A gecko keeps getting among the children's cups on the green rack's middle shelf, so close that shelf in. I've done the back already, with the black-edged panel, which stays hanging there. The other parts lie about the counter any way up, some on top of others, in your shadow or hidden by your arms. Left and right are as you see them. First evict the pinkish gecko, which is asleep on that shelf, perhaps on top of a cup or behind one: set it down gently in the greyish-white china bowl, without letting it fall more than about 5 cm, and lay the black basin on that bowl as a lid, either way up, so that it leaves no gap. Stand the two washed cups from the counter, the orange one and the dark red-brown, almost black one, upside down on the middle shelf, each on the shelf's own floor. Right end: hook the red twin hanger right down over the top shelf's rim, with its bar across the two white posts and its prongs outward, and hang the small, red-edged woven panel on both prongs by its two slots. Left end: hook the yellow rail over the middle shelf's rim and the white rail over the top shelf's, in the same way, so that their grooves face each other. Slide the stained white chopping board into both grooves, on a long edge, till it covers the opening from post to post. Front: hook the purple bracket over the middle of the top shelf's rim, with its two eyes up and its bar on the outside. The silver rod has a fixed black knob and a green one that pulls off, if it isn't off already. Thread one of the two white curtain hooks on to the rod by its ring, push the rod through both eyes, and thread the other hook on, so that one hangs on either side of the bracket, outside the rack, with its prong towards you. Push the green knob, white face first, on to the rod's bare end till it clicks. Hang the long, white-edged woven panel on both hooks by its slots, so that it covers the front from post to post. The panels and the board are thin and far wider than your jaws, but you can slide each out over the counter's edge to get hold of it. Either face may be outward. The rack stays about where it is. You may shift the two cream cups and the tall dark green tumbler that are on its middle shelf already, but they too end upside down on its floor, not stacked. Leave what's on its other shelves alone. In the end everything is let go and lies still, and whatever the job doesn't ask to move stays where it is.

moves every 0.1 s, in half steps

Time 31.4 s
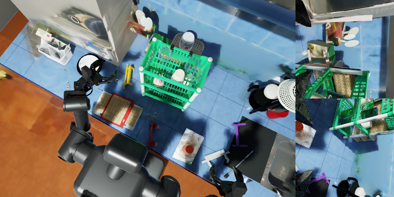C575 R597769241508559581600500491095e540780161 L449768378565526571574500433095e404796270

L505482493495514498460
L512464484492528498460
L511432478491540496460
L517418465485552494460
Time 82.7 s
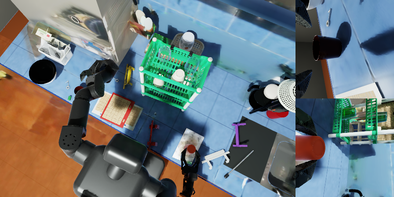C575 R571828259519527595598502480057e523760139 L381838361437565458555499417092e422752325

R551496497503510514490
R562476525501516522490
R561456553499520530490
R522430581499514523490
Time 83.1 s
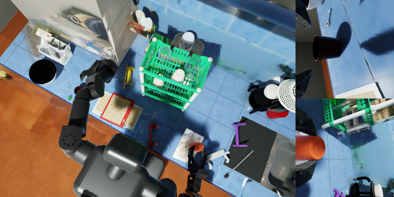C575 R583823265526532591592519467057e528760140 L381838361437565458555499417092e422752325

R493428591498508517490e524516514
R467426594498504513490e519528522
R465424590498506508490
R454424590498502505490
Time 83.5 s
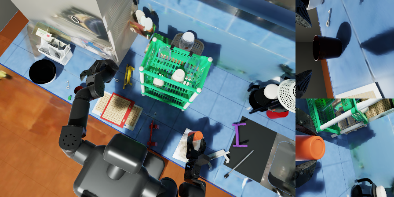C575 R578811281528539588588526460057e533765145 L381838361437565458555499417092e422752325

R446426589498500505490
R442426585499500503490
R441424583499498498490
R437424580501498497490
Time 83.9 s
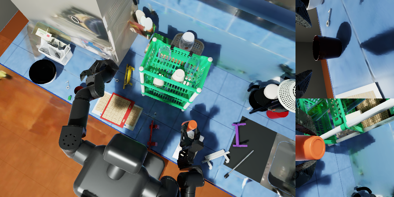C575 R567800296529544585586526457057e541775157 L381838361437565458555499417092e422752325

R437420580502500495490e521572605
R432420576502500492490e511572619
R431414577507500492490
R426416573507500487490
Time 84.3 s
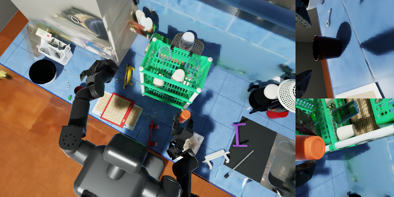C575 R555787309534544583587520454057e543787179 L381838361437565458555499417092e422752325

R423416568507502484490
R415414556510504476490
R412416547510508469490
R421436527511506474490
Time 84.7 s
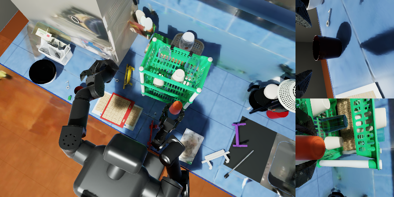C575 R541773318547533582586505449057e539794201 L381838361437565458555499417092e422752325

R441456512511504478490
R470484503505502488490
R481496503
R496498502
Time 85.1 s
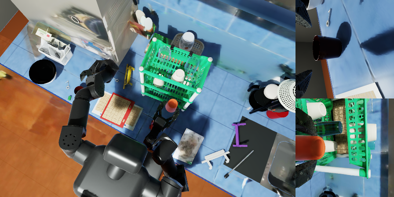C575 R536769319551526582585501447057e538794206 L381838361437565458555499417092e422752325

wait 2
R511496519
R525494537502498499490
R536494549
R538496552
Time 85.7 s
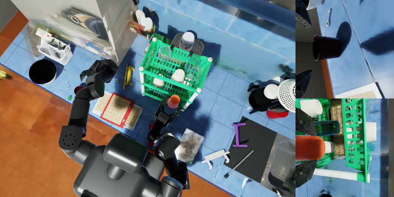C575 R540769326549526583586500449057e539794211 L381838361437565458555499417092e422752325

R539496554e503494539
R537494555e506492540
R537496555
R537494555
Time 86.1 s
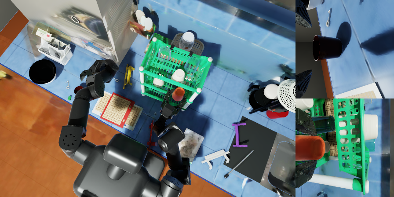C575 R547769337550526583586500449057e541792218 L381838361437565458555499417092e422752325

R537500555
R536506553
R528526539e531486510
R522544527e530490492
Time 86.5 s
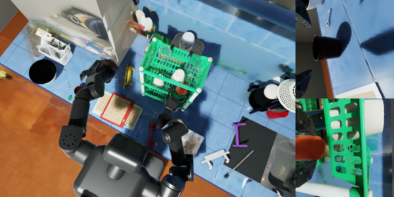C575 R553772347550525583585502448057e545790222 L381838361437565458555499417092e422752325

R509562513
R504568503
R503560505
R507546512
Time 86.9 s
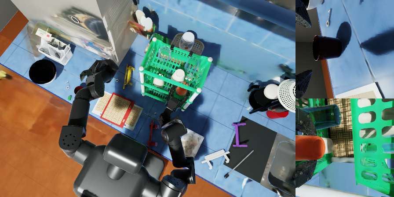C575 R555783349550525583586501448057e547790218 L381838361437565458555499417092e422752325

R508528510
R501522502
R499512498e512496498
R499510498e512494500
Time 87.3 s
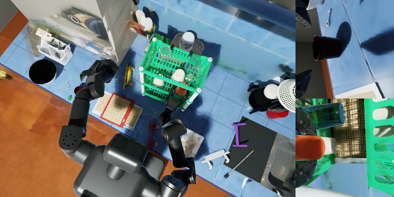C575 R555787350550526583585501448057e547790217 L381838361437565458555499417092e422752325

hold
hold
hold
R498500501499500498514
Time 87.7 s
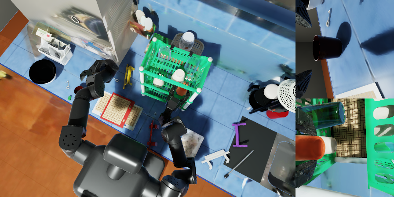C575 R555787350550526583585501448057e548789217 L381838361437565458555499417092e422752325

R500500500500500500509
R500500500500500500507
hold
hold
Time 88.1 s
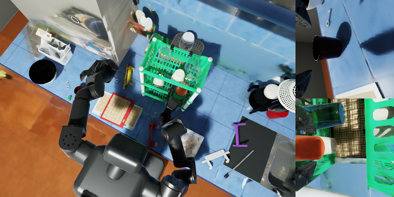C575 R555787350550526583586500448065e548789217 L381838361437565458555499417092e422752325

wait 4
R489494481
R477488462
R469488453
R467490452
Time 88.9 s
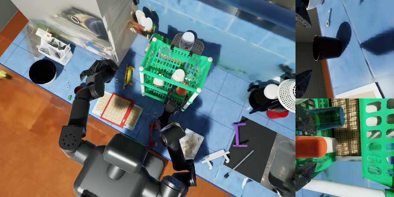C575 R551784343551525582585500448065e548790213 L381838361437565458555499417092e422752325

R465496453
R465502453
R466506450
R466506450
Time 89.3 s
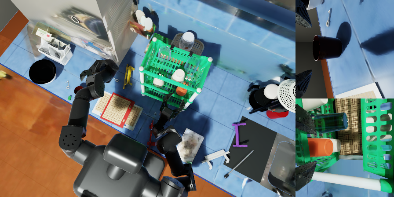C575 R545783333551525582585500448065e547791207 L381838361437565458555499417092e422752325

R468504454
R469504456
R481504474e482506476
R491504491e484506488
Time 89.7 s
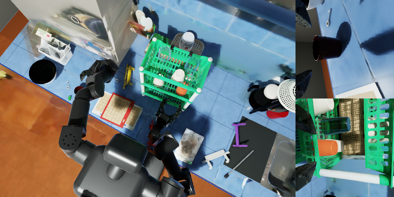C575 R541784326550525583586500448065e545792201 L381838361437565458555499417092e422752325

hold
hold
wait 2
L484518491
L467534482
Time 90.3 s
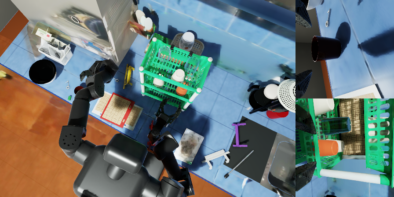C575 R541784326550526583585500448065e544792201 L379840361437565459555500416092e421753325

L460538474
L466534475
L473526481
L479522482
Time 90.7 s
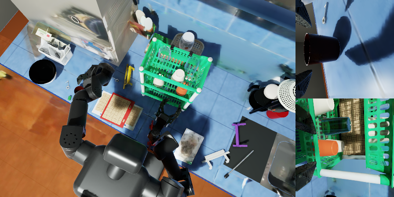C575 R541784326550526583585500448065e544792201 L372846357437565458555500416092e418756323

L490512490
L497506495
hold
hold
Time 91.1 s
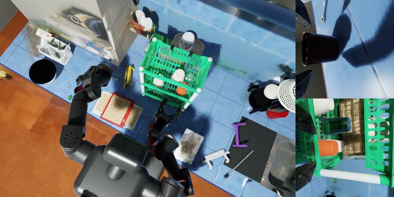C575 R541784326550526583586500448065e544792201 L371847356437565458555500416092e417757323

L502500499500500500460
L502500499500500500460
L502500499500500500460
L500500500500500500460
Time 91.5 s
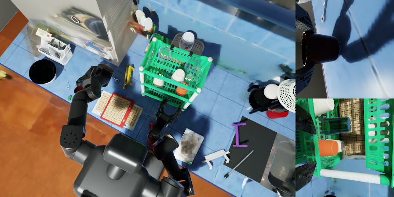C575 R541784326550526583586500448065e544792201 L372847356437565458555500416073e417757323

L500500500500500500460
L500500500500500500460
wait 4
L500488500
L500476500
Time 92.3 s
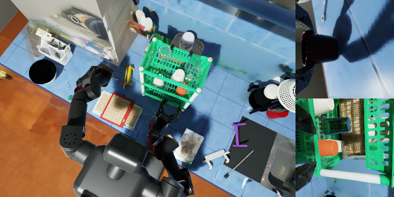C575 R541784326550526583586500448065e544792201 L372847355437565458555499416073e416756323

L498454505
L498442505
L500442504
L500448504
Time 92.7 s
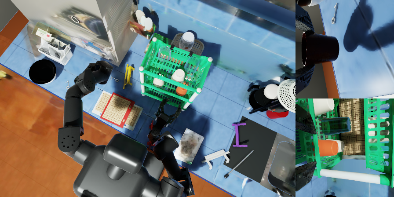C575 R541784326550526583586500448065e544792201 L372836355437565458555499416073e411744328

L499470503
L499488503
hold
hold
hold
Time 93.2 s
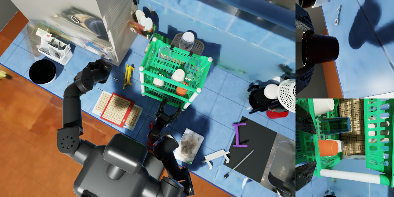C575 R541784326550526583586500448065e544792201 L372834356437565458555499416073e409740329

R484506491493494508520 L521494493491502489490
R468510483487486518520 L542490486484506479490
R455508472486478528515 L566484484476508465490
R448512465484472534506 L583482477470508457490
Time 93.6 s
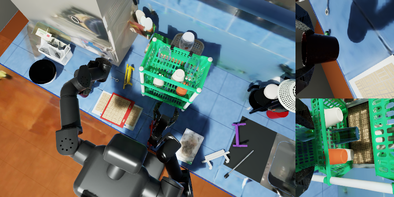C575 R531787322532541585591510460085e543792198 L382832352448569450549477416073e407734329

R446514461485468536500 L589478478469508453490
R446514461490466535500 L589478476471506452490
R448516460493466533500 L589478476473504451490
R447522458495464532500e520480441 L594480476473504451490
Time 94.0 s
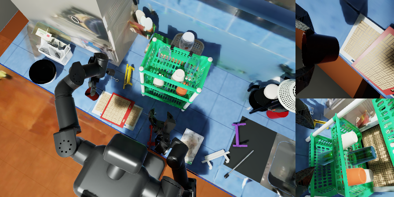C575 R517789314495550586593534486085e547790191 L401828346471571436532444423073e402728329

R464520467497472524500e513484449 L594480476475500450490
R479518475498482517500 L592482476476498449490
R491512487498492508500 L591482475478496448490
R502508495 L593482474479494445490
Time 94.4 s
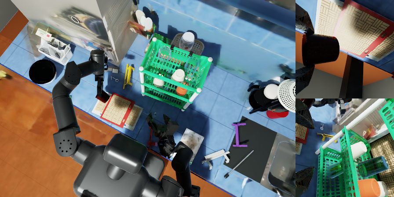C575 R512791310480549585590544496085e548788184 L419824341494566425511426434073e399728329

L593482474480492447490
L592484472481490449490
L593484469483488448490
L591484470484484447490
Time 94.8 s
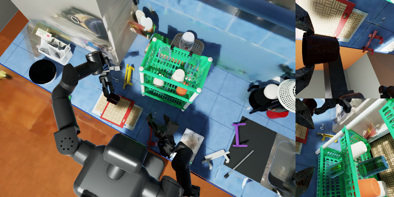C575 R512791310480550585590544496085e548788184 L441819335527549417480419445073e396735327

L592484472487482448490
L594484471487480448490
L594482468488478449490
L591484466489476451490
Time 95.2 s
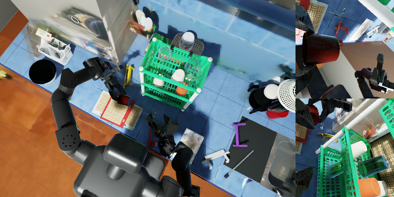C575 R512791310480550584590544496085e548788184 L459816330552530420461425447073e393741324

L591482466491474450490
L593484465492472452490
L593484465493470454490
L593484465493468454490e489568463
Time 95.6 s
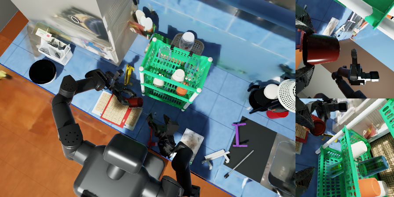C575 R512791310480550584590544496085e548788184 L482811325576501435447441438073e390753319

L593484462494466456490e493574458
L594482464495464457490
L593480462496462459490
L593480462497460461490
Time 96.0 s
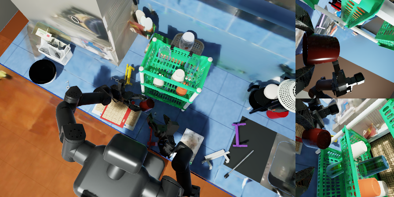C575 R512791310480550584590544496085e548788184 L502806319587474458451457424073e392767311

L570488466497470470490
L550492475498478480490e525556459
L524498494500486491490e511530474
L504500500498496496490
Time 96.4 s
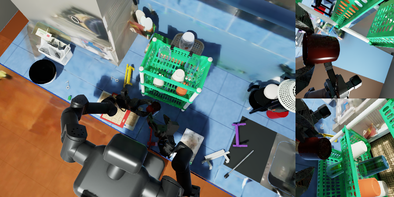C575 R512791310480550584590544496085e548788184 L511804315588463470456462419073e396776305

hold
hold
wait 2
R497514520
R493528541498502501500
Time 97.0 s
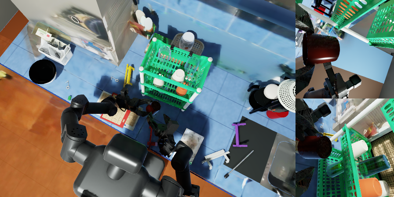C575 R512794312481550584590543495085e548788186 L510805315588463470456462419073e397776305

R488526548
R487520546
R491514537
R491510530
